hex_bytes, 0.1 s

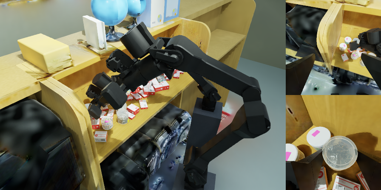R -258 639 746, -76 64 6, 8 0 100, 52. L -95 352 491, -72 64 27, 35 1 94, 86. Camera 697, 0 60 80, 100 0 0

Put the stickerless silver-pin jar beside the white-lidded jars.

7FD7FE808800800800756800800800800800800000
